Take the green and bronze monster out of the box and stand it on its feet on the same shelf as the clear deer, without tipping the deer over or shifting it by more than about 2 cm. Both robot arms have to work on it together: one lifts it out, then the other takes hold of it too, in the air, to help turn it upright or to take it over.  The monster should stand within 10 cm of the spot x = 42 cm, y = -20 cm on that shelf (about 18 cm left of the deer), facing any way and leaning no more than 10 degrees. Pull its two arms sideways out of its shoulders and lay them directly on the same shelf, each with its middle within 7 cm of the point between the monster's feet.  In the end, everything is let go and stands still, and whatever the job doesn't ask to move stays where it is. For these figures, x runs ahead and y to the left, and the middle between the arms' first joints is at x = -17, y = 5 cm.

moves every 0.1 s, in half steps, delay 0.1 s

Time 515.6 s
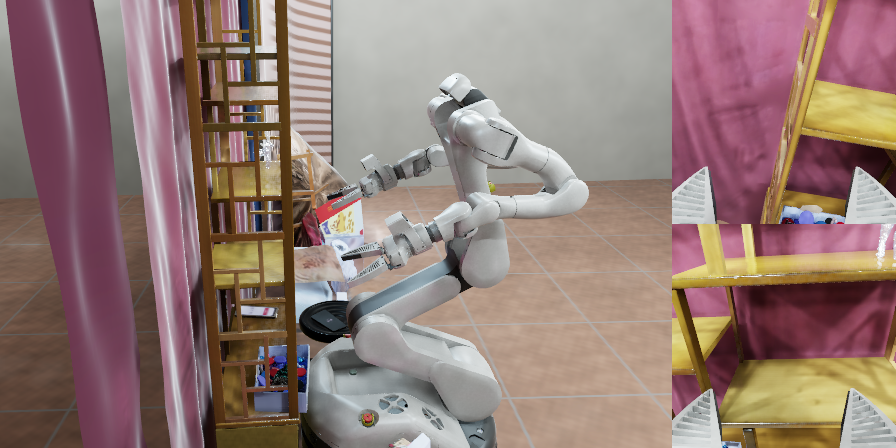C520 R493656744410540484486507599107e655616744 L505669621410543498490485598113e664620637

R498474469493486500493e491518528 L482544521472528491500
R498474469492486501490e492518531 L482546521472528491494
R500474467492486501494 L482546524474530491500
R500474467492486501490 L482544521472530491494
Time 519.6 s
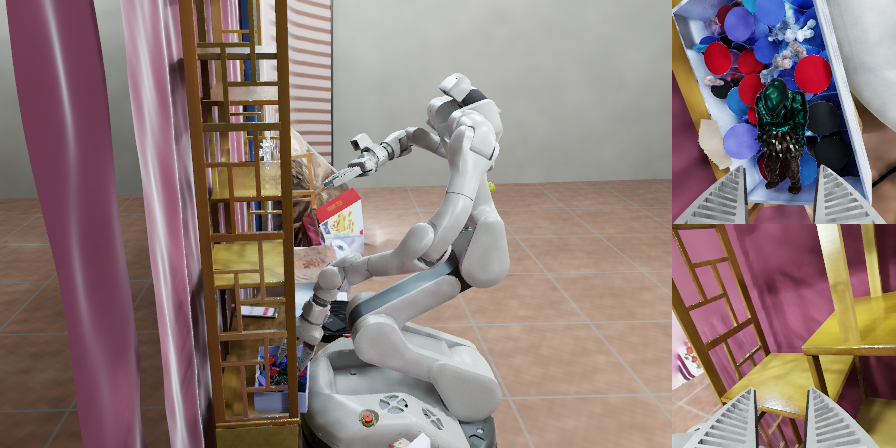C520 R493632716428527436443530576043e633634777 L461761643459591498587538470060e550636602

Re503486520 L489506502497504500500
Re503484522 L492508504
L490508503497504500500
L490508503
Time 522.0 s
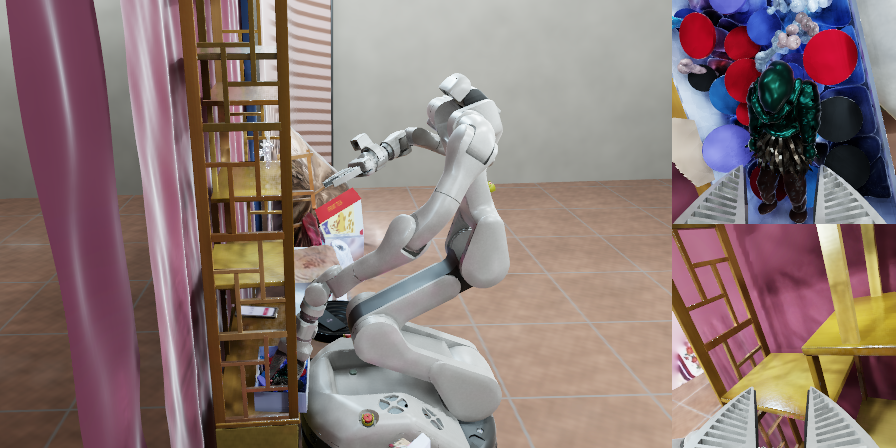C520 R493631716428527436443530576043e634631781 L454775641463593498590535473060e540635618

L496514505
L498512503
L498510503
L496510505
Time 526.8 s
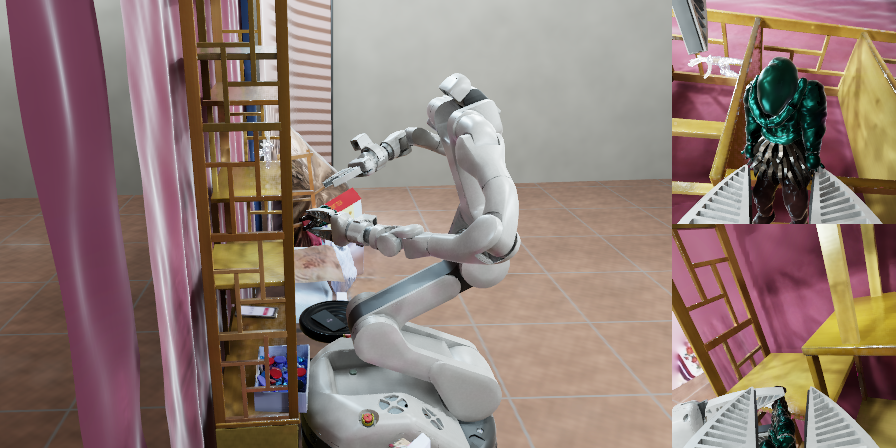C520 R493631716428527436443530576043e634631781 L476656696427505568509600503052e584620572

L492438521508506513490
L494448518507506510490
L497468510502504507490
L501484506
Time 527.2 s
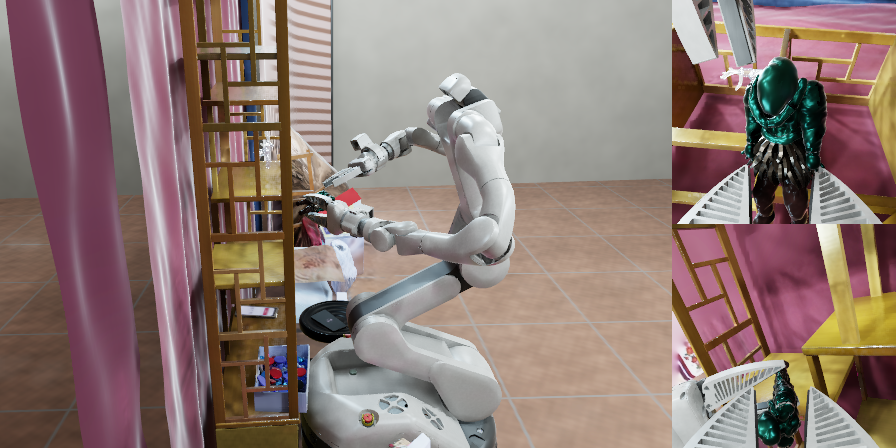C520 R493631716428527436443530576043e634631781 L474645699429496570502600508052e582622573

L502490504
L503490502
L503490502
L503490502
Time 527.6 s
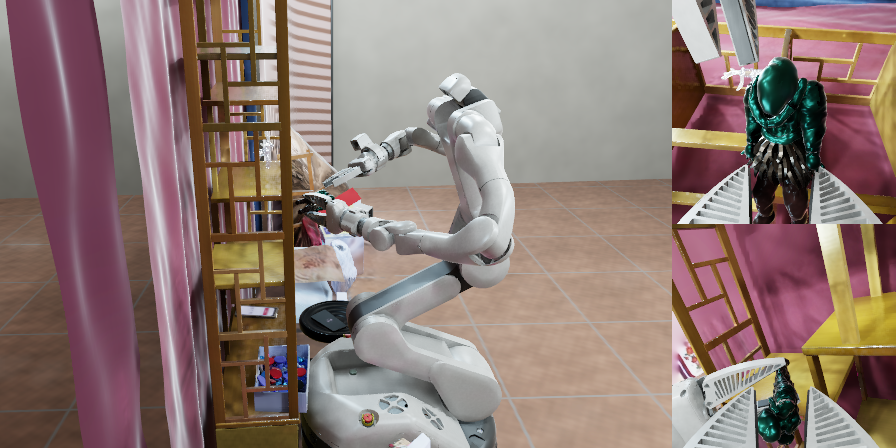C520 R493631716428527436443530576043e634631781 L474645699429496571502600508052e582622573

L503492502
L503494502
hold
hold
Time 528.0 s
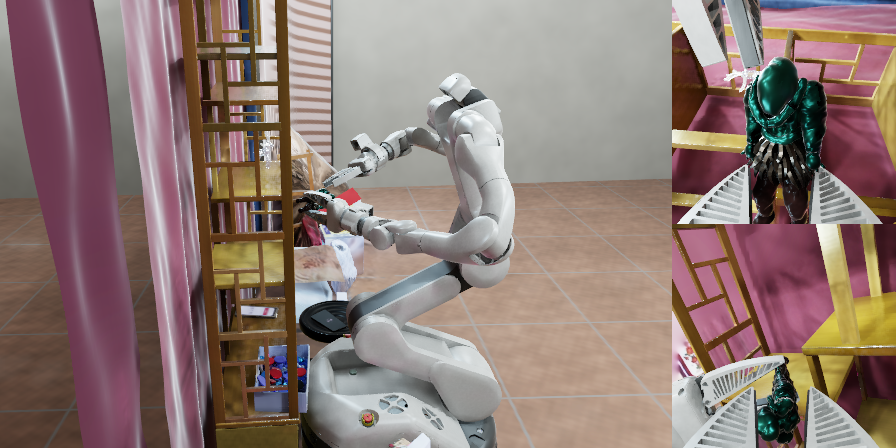C520 R493631716428527436443530576043e634631781 L475644700430495571501600508052e582621573

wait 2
R487506490
R476514482499498502500
R470512477
R468506479
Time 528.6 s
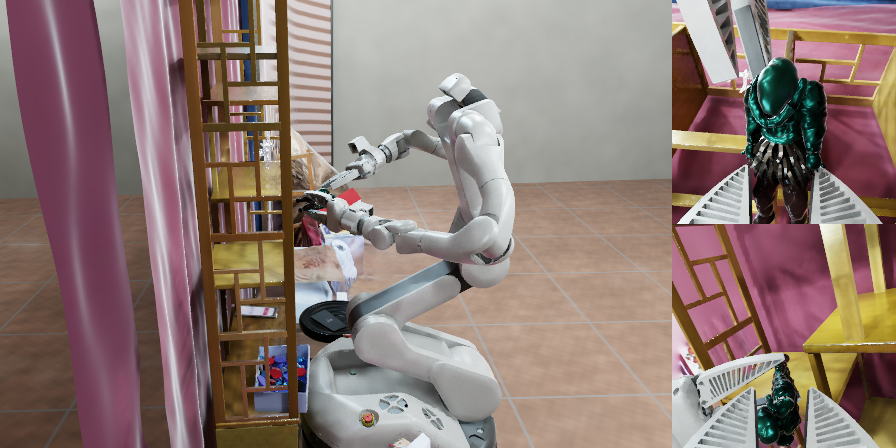C520 R490634714429526435443531576043e631633782 L475644700430495571501600508052e582621573

R473502480
R479504482e470512517
R484504488e478504516
R488500489
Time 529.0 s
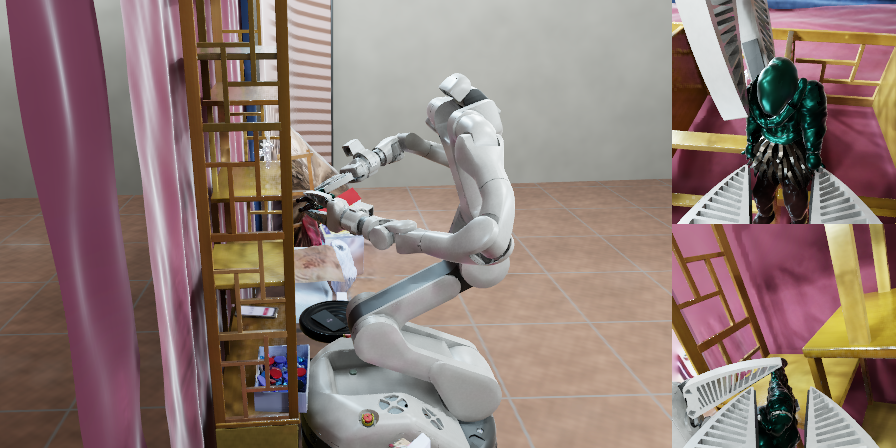C520 R486635711428526435443531576043e625637784 L475644700430495571501600508052e582621573

R493496492499500502460
R495494496499500502460
R498496499500500500478
R497498500502500501484
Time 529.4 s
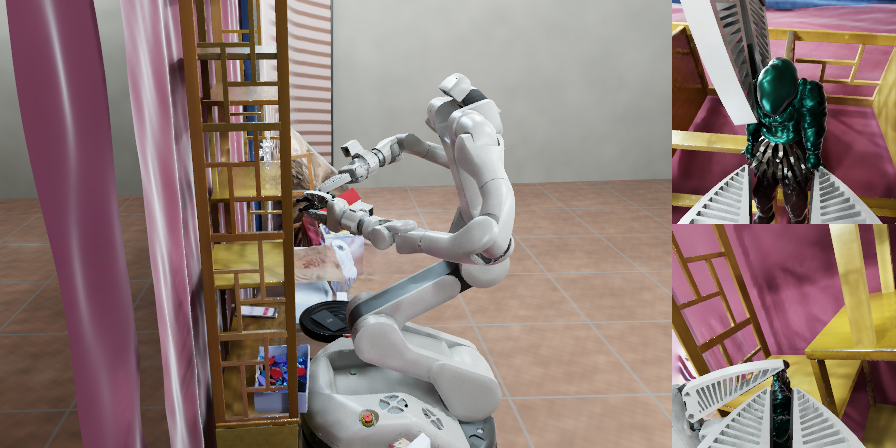C520 R485635709429526435442531576016e624637785 L475644700430495571501600508052e582621573

R497498500502500501485
R497498500502500501485
R496494502
R495488504
R494482505
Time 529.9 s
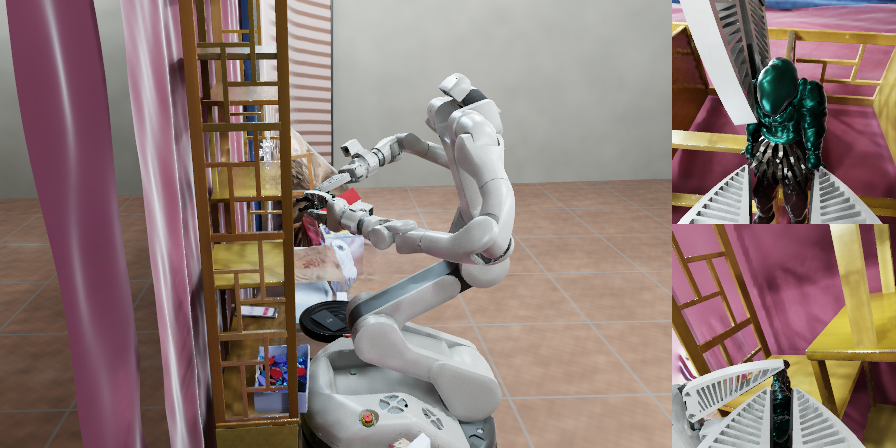C520 R485635709429526435442531575016e623637785 L475643700430495571500600508052e582621573

R491476506 L500504500
R490472507 L498506499
R487466508e479496522 L498510499
R492470504e476494525 L500506500
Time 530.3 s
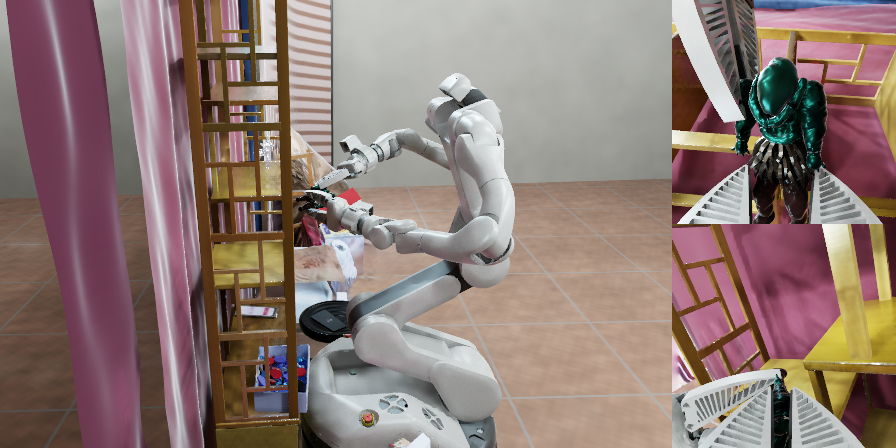C520 R484631711428526435443531576014e620638787 L475643700430495571500600508052e582621573

R493470502 L500506500
R496484502
R498496499
hold
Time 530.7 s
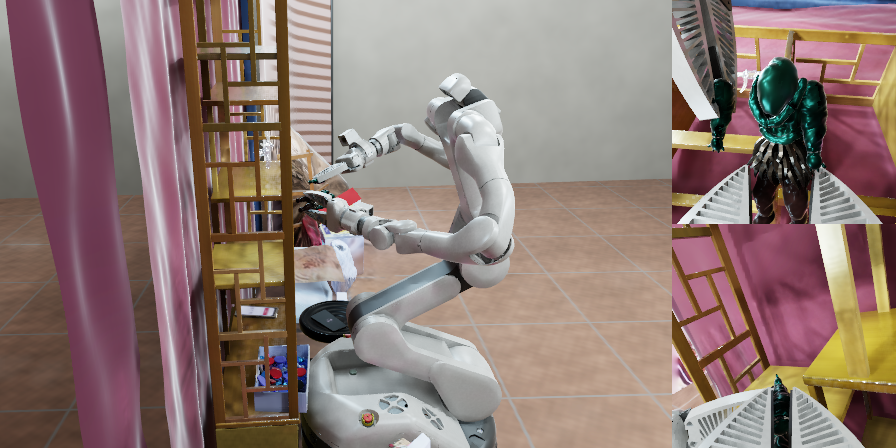C520 R482626711428526435442530576014e616638790 L475644700430495571501600508052e582621573

hold
hold
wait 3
R493500530504504501490
R484500558508508503490
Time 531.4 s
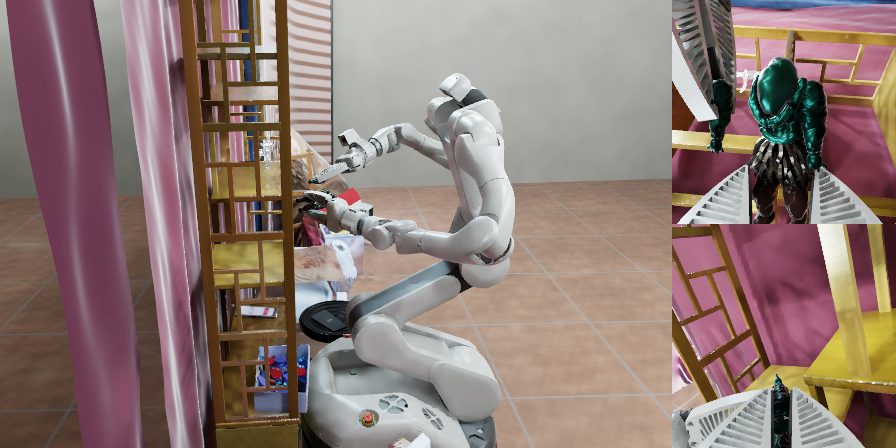C520 R482626713428526436443529576014e615638791 L475644700430495571501600508052e582621573

R485504561507508500490
R484506565508508499490
R485506566510508500490
R486508562509508502490
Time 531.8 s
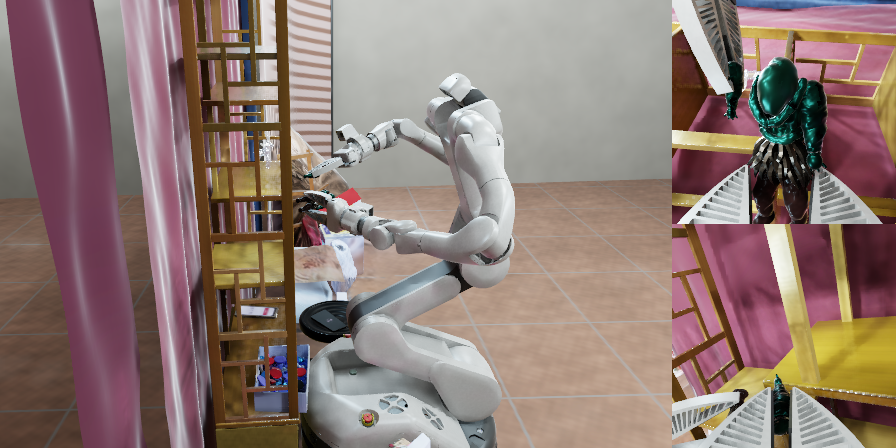C520 R478625726424528442447524581014e616636792 L475644700430495571501600508052e582621573

R484508565510508500490
R481504568510508500490e504482518
R483506562509508502490
R485506564509508502490
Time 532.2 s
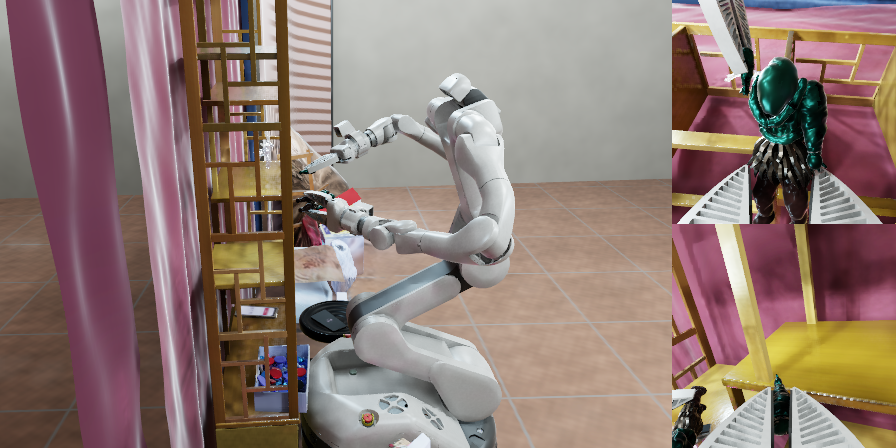C520 R474626739420531449452517586014e616634795 L475644700430495571501600508052e582621573

R481502568509508502490
R481502566509508502490
R473504562512508501490
R465506561512510501490
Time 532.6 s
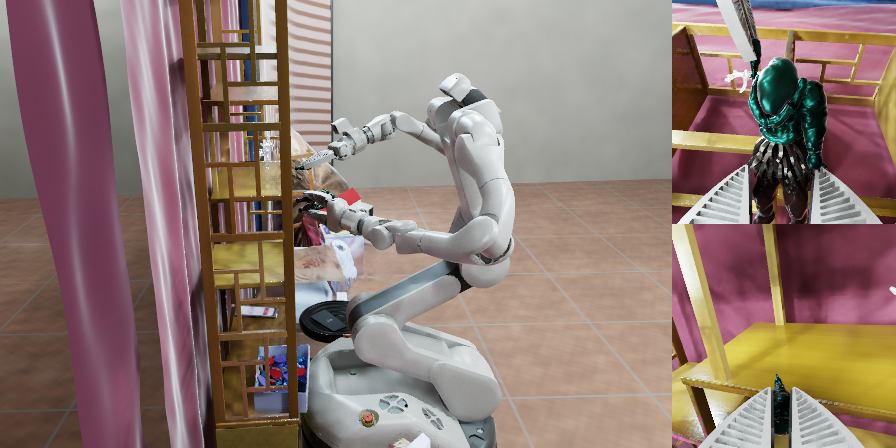C520 R470626752417533456457511590014e616632797 L475644700430495571501600508052e582621573

R463504552510508503490
R449504522508506503490
R434504491506504502490
R432496484505504504490
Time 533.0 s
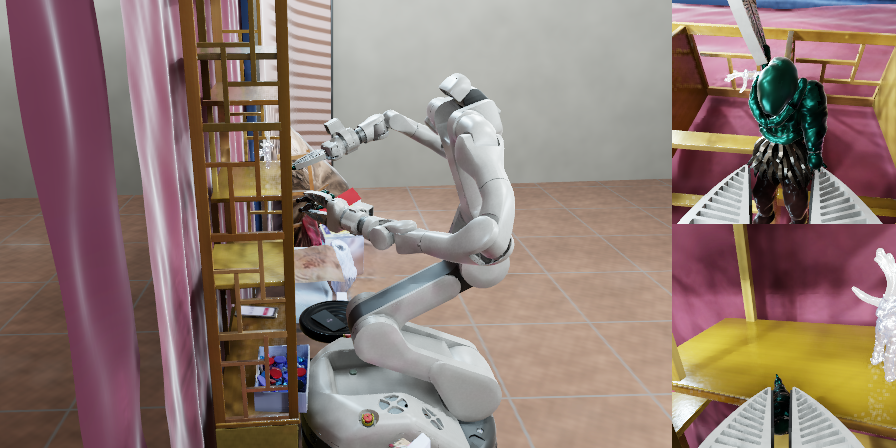C520 R461628760414535463462505592014e609631800 L475644700430495571501600508052e582621573

R437498481505502504490
R444500481
R450496483503502502490
R468492489
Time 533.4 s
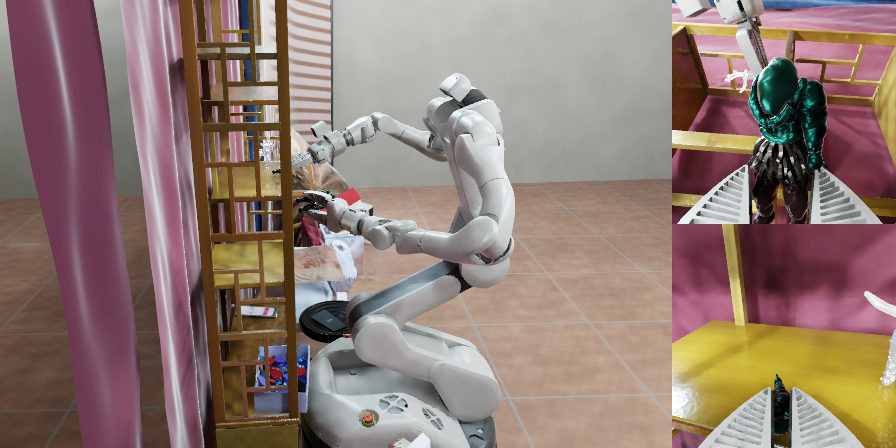C520 R449630756413536466464503593014e598632803 L475644700430495571501600508052e582621573

R476494489
R476504489
R476500492
R479496494
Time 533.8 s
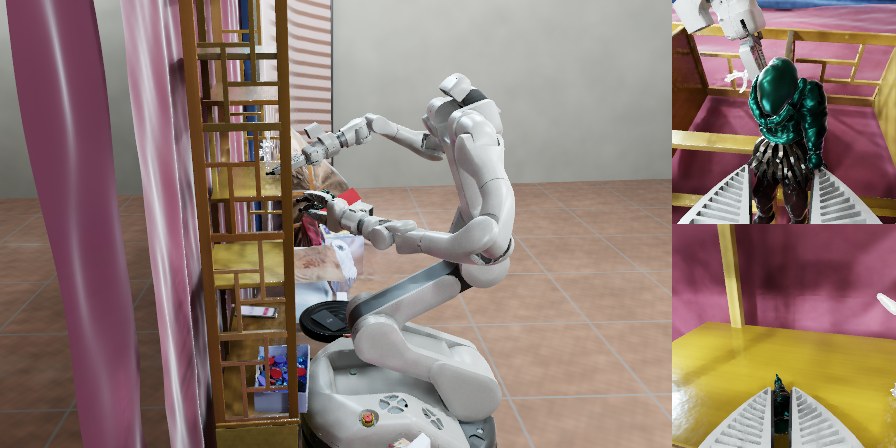C520 R444631754413536466464502593014e592632804 L475644700430495571501600508052e582621573

R487494498502502504490
R490498497
R491502496
R491502498
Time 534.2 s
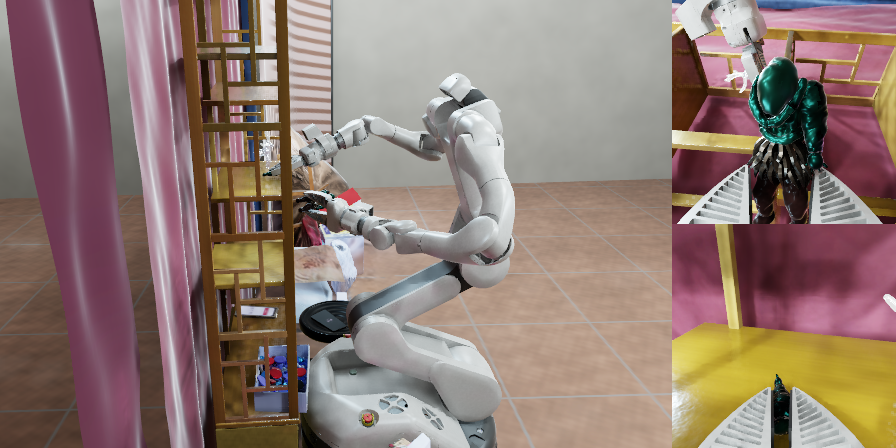C520 R442632753413536467465501594014e590632804 L475644700430495571501600508052e582621573

R492502501
R491504498
R492504497
R494498498499500502523
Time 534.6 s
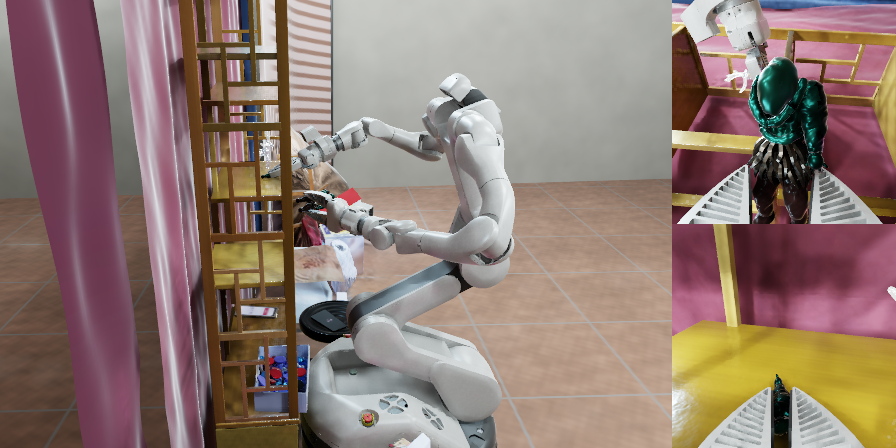C520 R441633753413536467465501594014e590632804 L475644700430495571501600508052e582621573

R496496499499500502523
R498496499500500500519
R500496497
hold
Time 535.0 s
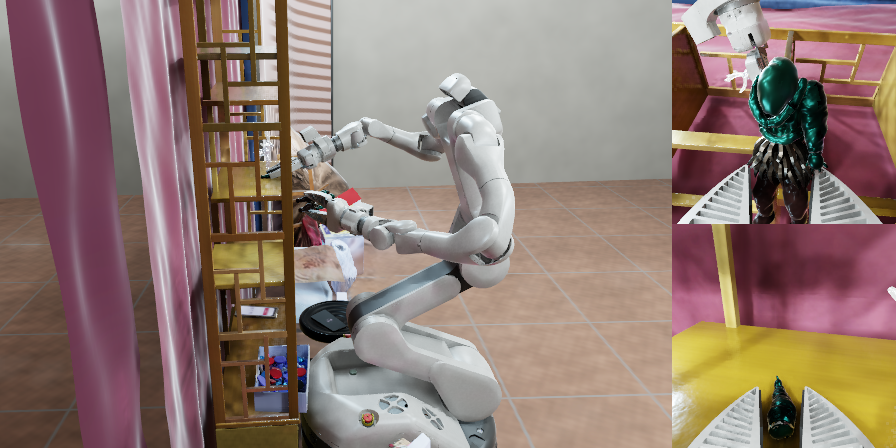C520 R440633753412536467465501594035e590632804 L475644700430495571501600508052e582621573

hold
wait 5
R523496510 L499494502504498495490
R547490518 L499488502506496492490
R566504519497496498500 L497482500509496492490
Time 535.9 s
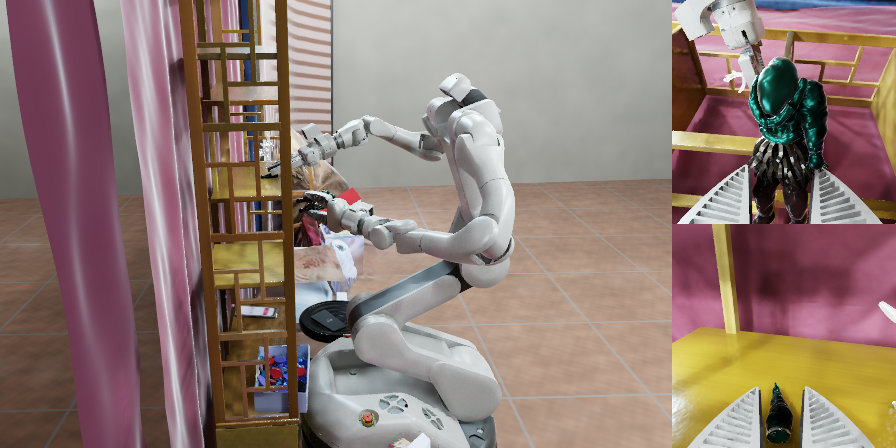C520 R442630754412534468466500594035e592632804 L475644700429496571503600509052e582622573

R573510522495494496500 L497484498508496493490
R565512523495496496500 L497486498505496494490
R566508512492496497508 L497486498505496494490
R572502504490494497508 L497486498506496495490
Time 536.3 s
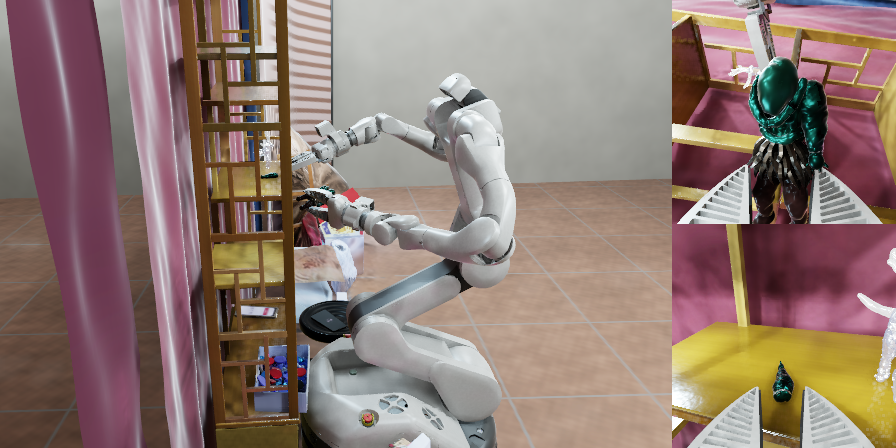C520 R455629758413534463462503593036e605632801 L475642701428497569507599512052e583622573

R573502502490494497505 L497488498506496495490
R566504485488492499500 L496488499506496492490
R562506467488492499500 L496486499506496492490
R559504461488492499500 L497484498505496494490
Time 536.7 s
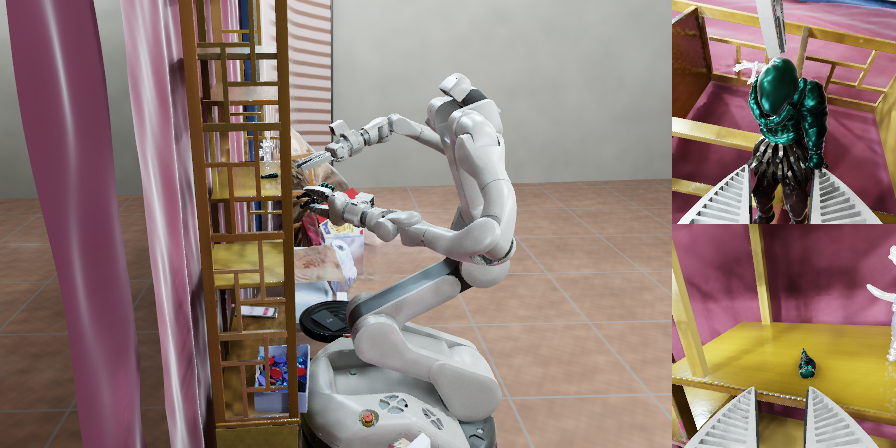C520 R469628756416531456457511590042e618631796 L475640701427497568511598516052e583623574

R555504456488492499500 L497486498505496494490
R554504455490492500500 L497486498508496493490
R552504451490492500500 L497488498508496493490
R553504450488492499500 L497488498505496494490
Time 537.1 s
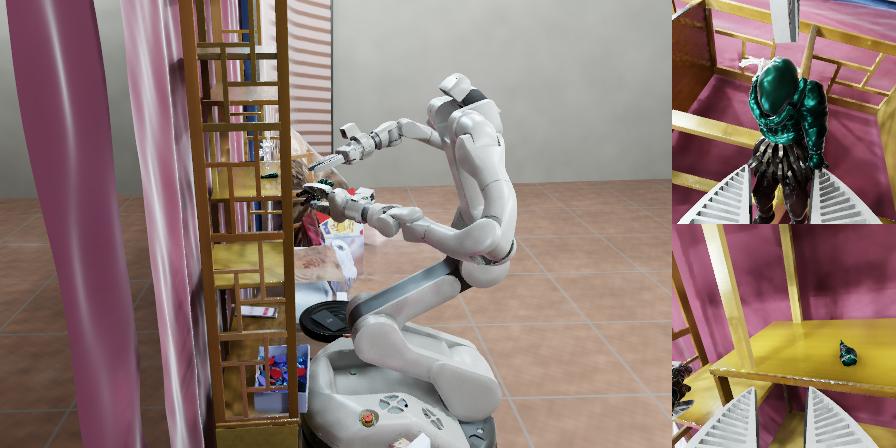C520 R480628747419527448451517586042e629630789 L475638701425498566515597520052e584623574

R554504448488492499500 L497488498505496494490
R552504451488492499500 L498486499506496492490
R548502449488492499500 L498488499506496492490
R547502448490492500500 L498486499505496494490
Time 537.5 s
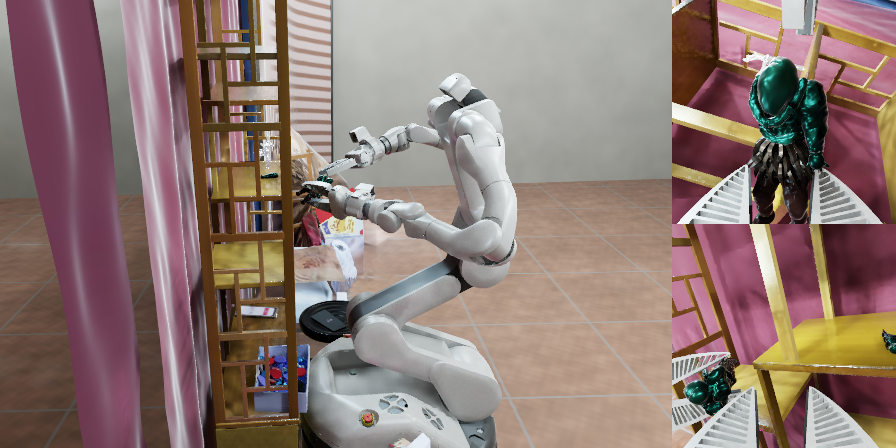C520 R490628736422523441446524581042e638627781 L475636701424500565519595523052e584624575

R540502453491492498500 L497488498505496494490
R528502469494496498500 L497490498505496496490
R514504471496498499500 L497494498505498496490
R506504469e509488502 L498494499
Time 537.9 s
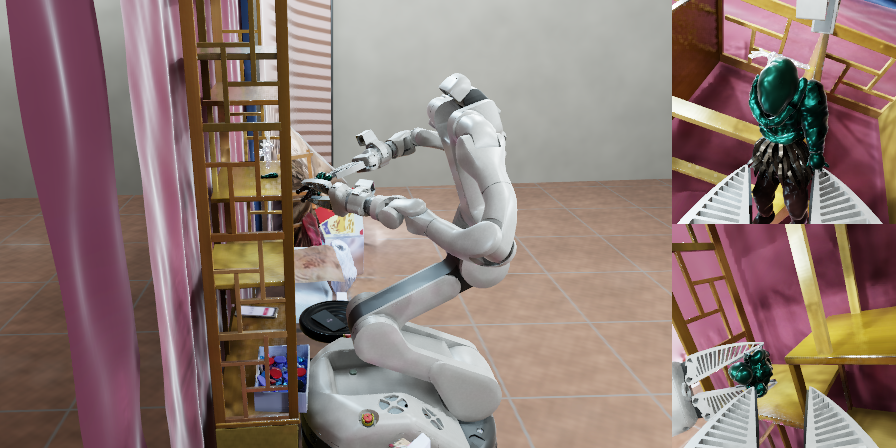C520 R496628727425520437443529577042e643625776 L475635701423501563522594526052e585626575

R500504473497498500500e503490510 L498492499502498497490
R502504477 L498492499
R500504483 L497494498502498497490
R501502486 L497494498
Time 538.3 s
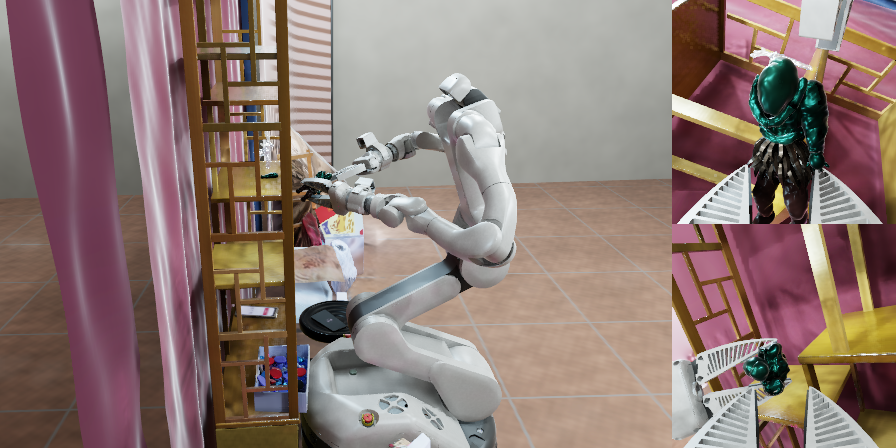C520 R497628722426519435442530575042e644624776 L475634702422501563523594527052e585626576

R501502488 L498494496
R500502490500498500500 L498496496502498497490
R500502490e499492514 L500498497
R498502489e500490513 L498496499
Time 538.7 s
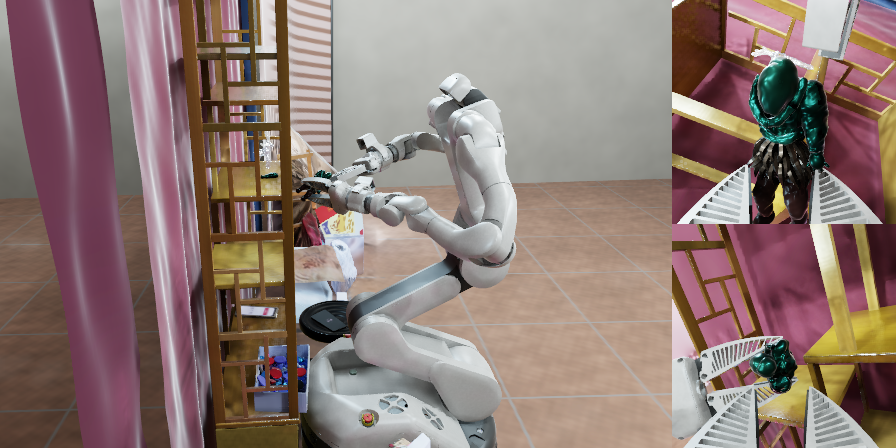C520 R497629720426519435441530575042e644624776 L475633702422502563524593528052e585626576

R501502488497500500500 L498496499
R502502494
hold
hold
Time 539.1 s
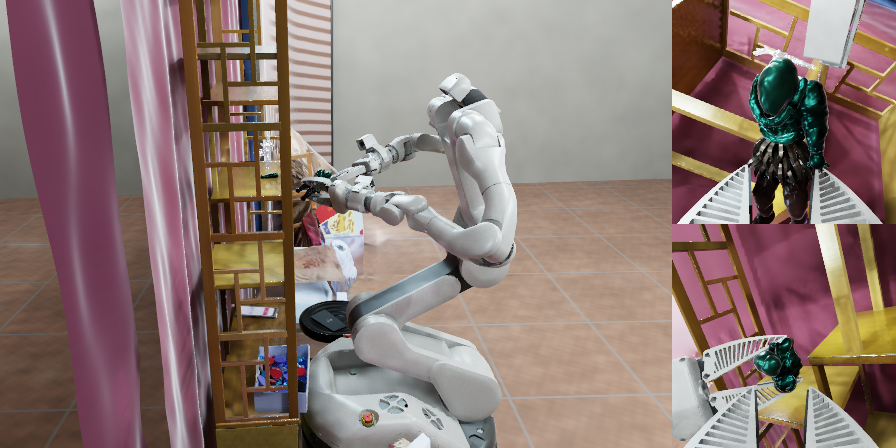C520 R496629718427518435441531575042e643623778 L475633701422502562525593528052e585626576

hold
hold
hold
hold
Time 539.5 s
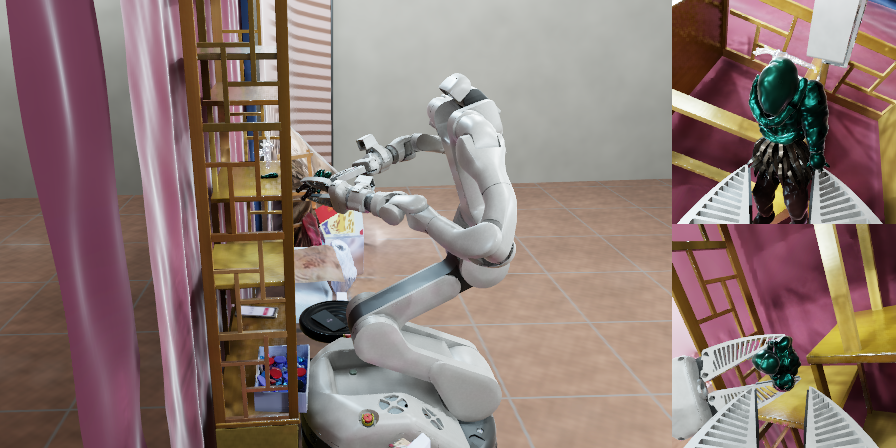C520 R496629718426518435441531575042e643624778 L475633701422502562525593528052e585626576

hold
R487506490
R476512482503500502500
R467510478
R468506476
R473502480
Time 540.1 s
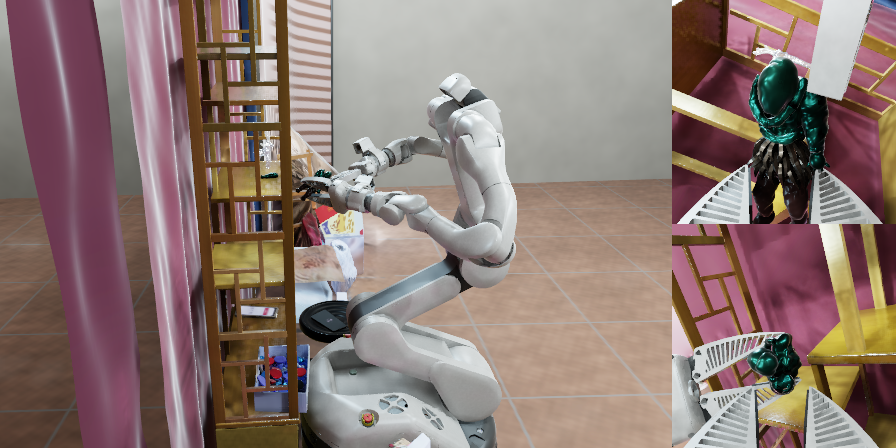C520 R492631714426518435441530575042e639627779 L474633701422502562525593528052e585627576

R476502482
R482502487e477510518
R487502490e484502518
R492496494499500502460
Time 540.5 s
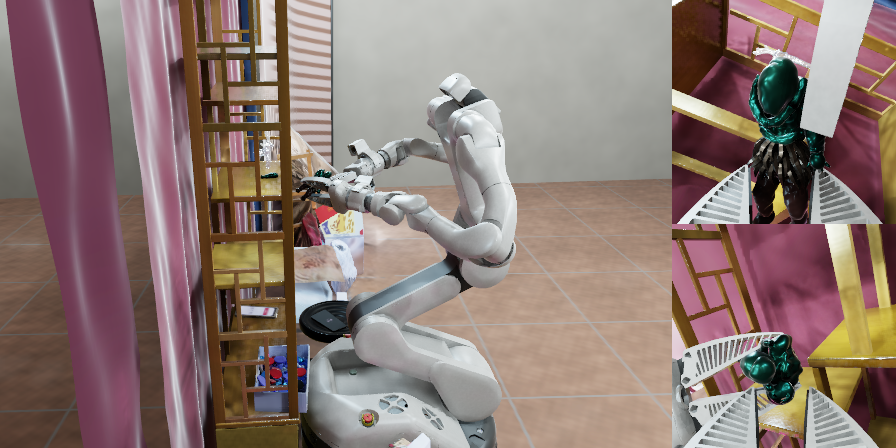C520 R489632711426519435441529575042e634631781 L474633701422502562525593528052e585627576

R496494499499500502460
R497494500499500502478
R497496500500500500486
R497496500500500500486
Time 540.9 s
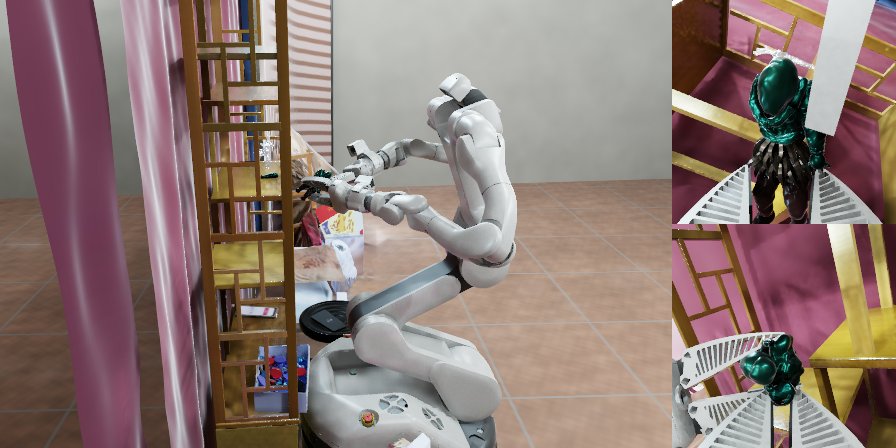C520 R488632711426518435441529575015e633631782 L475633701422502562525593528052e585627576

R497496500500502500486
R500502500
R504508501
R506514502
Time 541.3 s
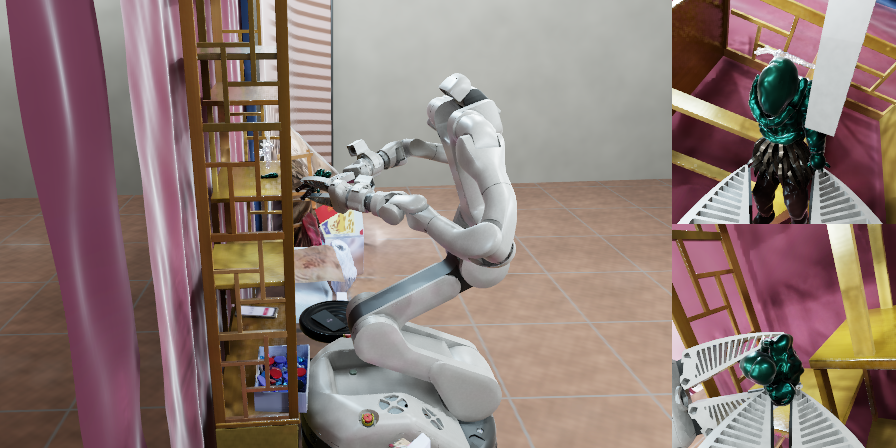C520 R488632711426518435441529575015e634631782 L474633701422502562525593528052e585627576

R510520503
R513526502
R514530501
R512528501e512484507 L497496498
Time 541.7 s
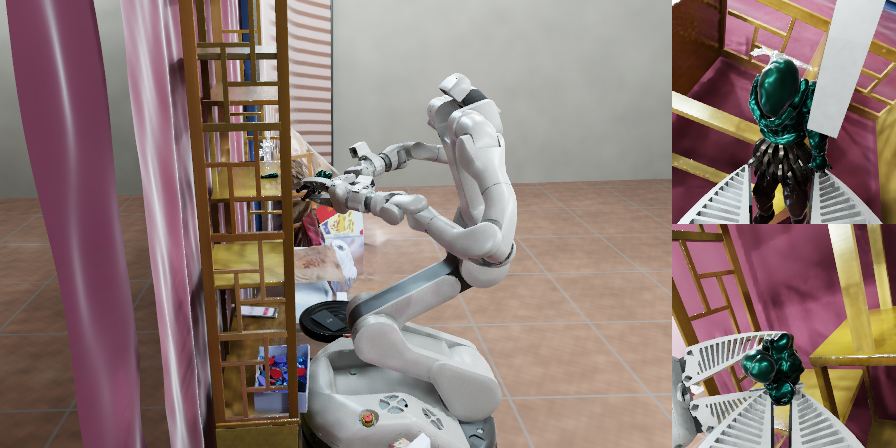C520 R489634711425517435441529575014e636629781 L475634702422503563526593528052e585627576

R510528503e508484509 L498494496
R507516500 L497498498
R507516500
R508514499
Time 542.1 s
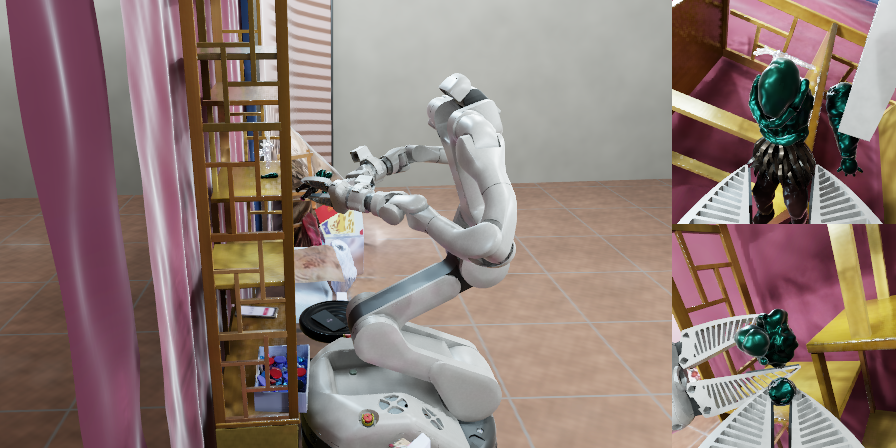C520 R490638711426518436442529576014e638627781 L475633702422502562525593528052e585627576

R508512499
R508510499
R506508499
R503504500
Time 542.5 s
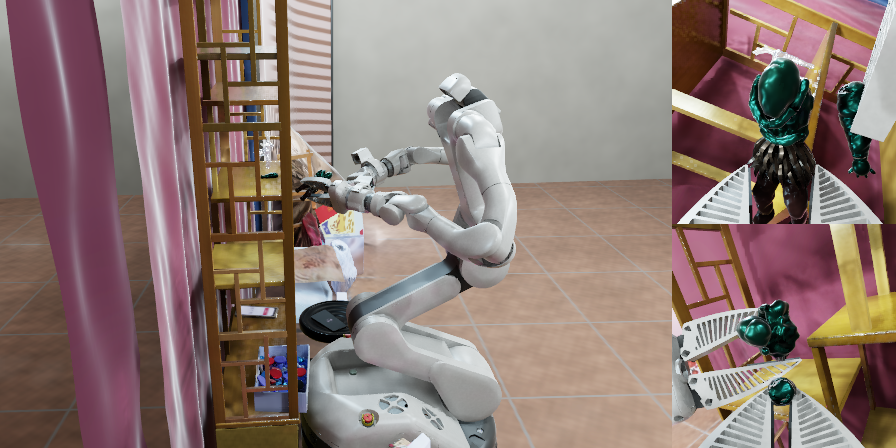C520 R491639711426518436442529576014e639626781 L474633701422502562525593528052e585627576

R503502500
R504502498
R504502498
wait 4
R496498529
R490494560502500501490
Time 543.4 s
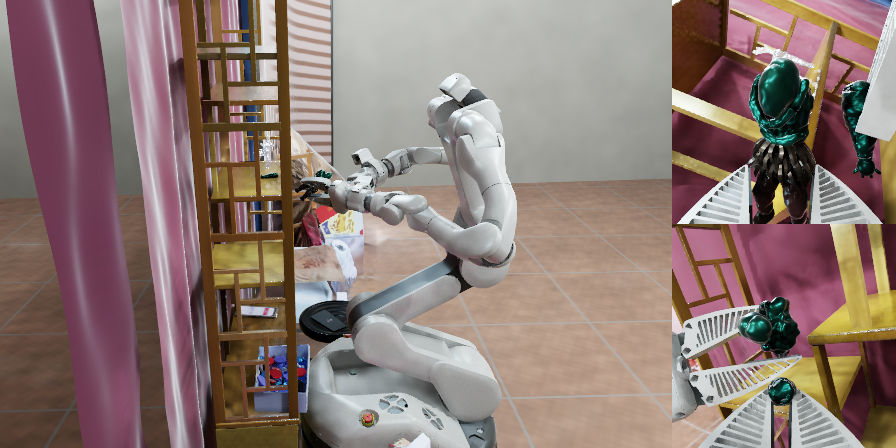C520 R492639712426518435441529576014e639626781 L474633701422502562525593528051e585627576

R487494570
R476488562504508505490
R464480558507514508490
R458476556508514509490
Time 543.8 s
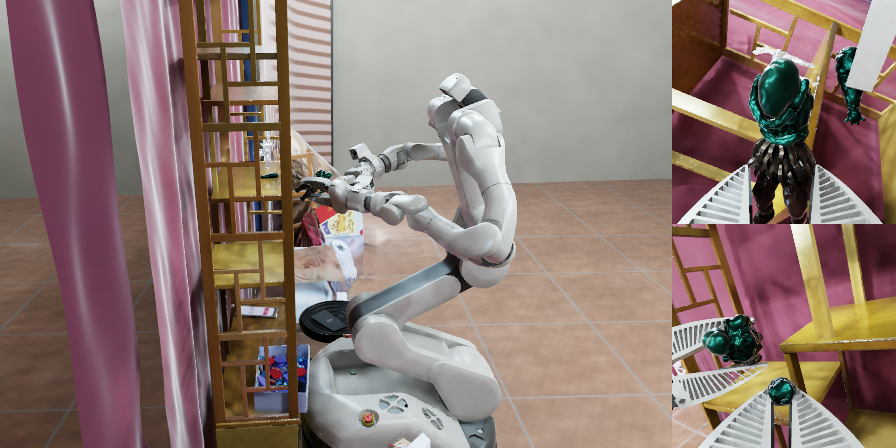C520 R488638724424518438443526578014e639626782 L474633701422502562525593528051e585627576

R453468550509516512490
R446466545510518513490
R447466540512518514490
R442470534512516514490
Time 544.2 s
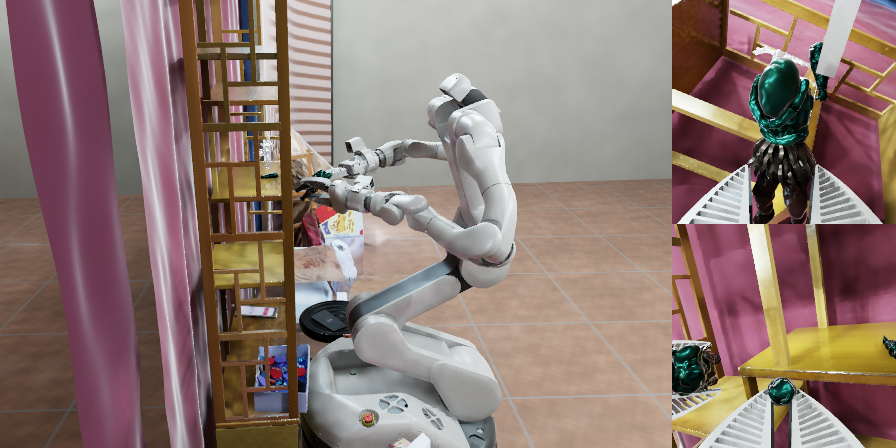C520 R479632734416516449451516586014e636629782 L474633701422502562525593528051e585627576

R437472528510516513490
R438474526509516512490
R434484508508510509490
R427494491505506506490
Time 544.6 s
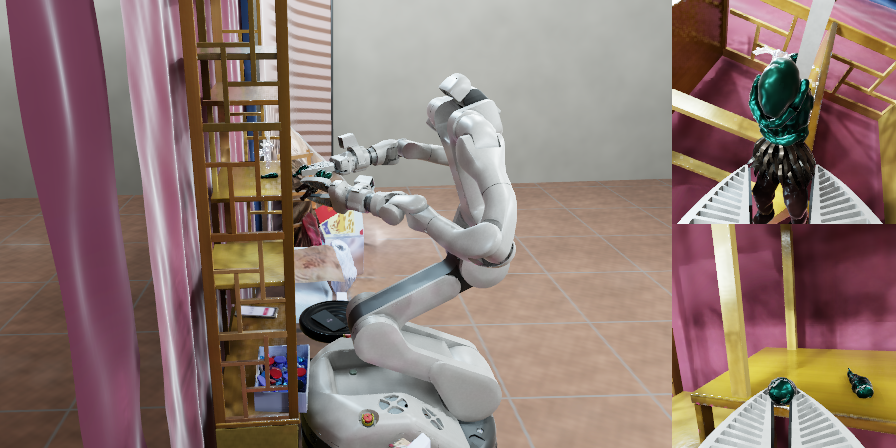C520 R468628739410512459460506591014e628635783 L474633701422502562525593528051e585627576

R426494485505506506490
R429496485504506505490
R436500482505504504490
R445500486
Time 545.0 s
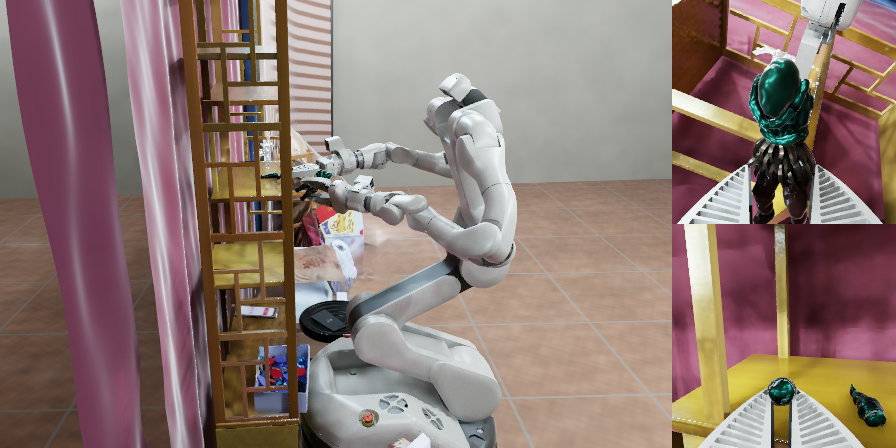C520 R455629735408511463463503593014e615642785 L474633701422502562525593528051e585627576

R465496494
R470500497500502503490
R471506496
R471500498500504503490
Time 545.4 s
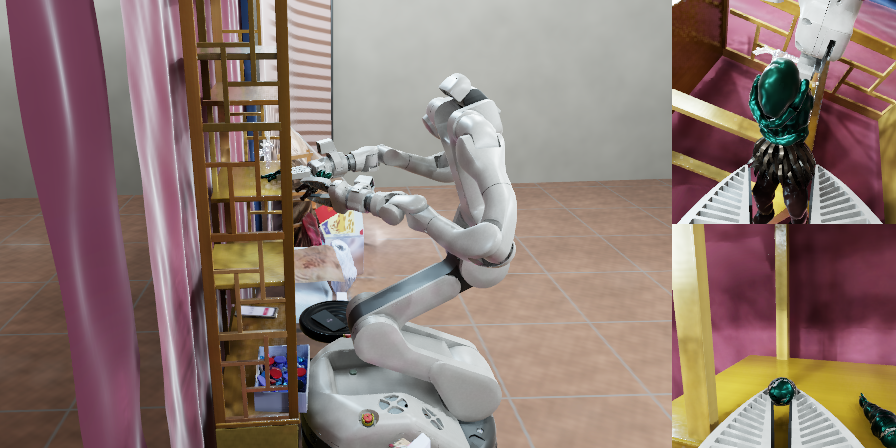C520 R448630733408511463463502593014e607645785 L474633701422502562525593528051e585627576

R476494499
R483494500
R487498500
R489504502
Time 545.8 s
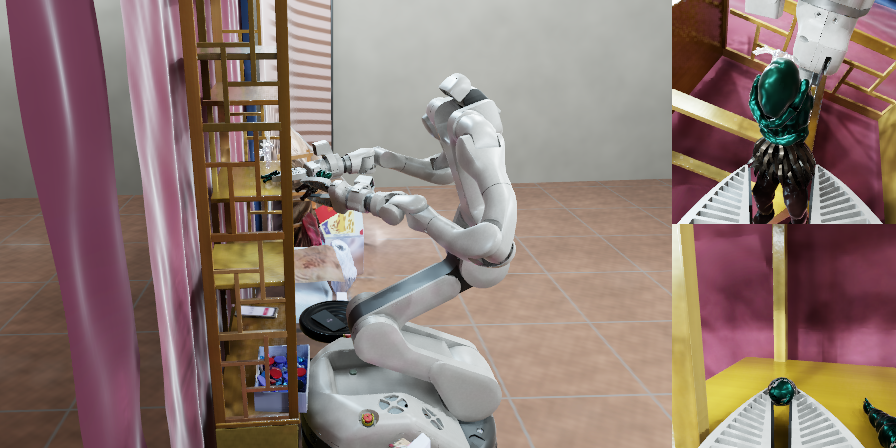C520 R445631732407510464464501593014e603647784 L474633701422502562525593528051e585627576

R490502503
R489502502
R490502500
R490500500
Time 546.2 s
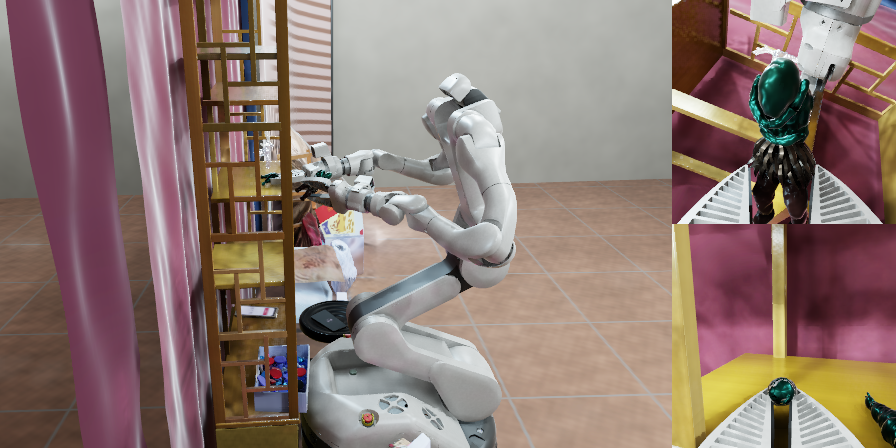C520 R444633731407510465464501593014e603647784 L474633701422502562525593528051e585627576

R492498501502500501523
R496498502502500501523
R496498502502500501519
R496498502
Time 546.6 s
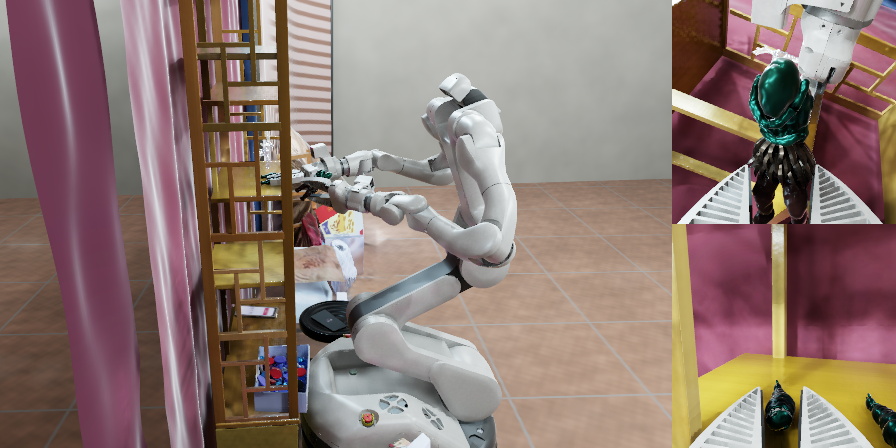C520 R443633731407510465464501593033e602647784 L474633701422502562525593528051e585627576

R497496500
R497496500
R497496500
hold
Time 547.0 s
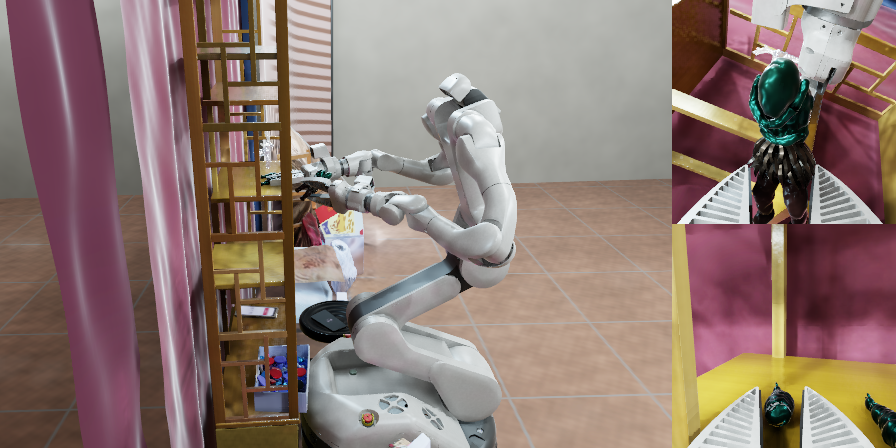C520 R443633732407510465464500593035e602647784 L474633701422502562525593528051e585627576

hold
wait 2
R515496506 L502496507513500490490
R530494513 L503494512524500481490
R545498516 L507494518530500477490
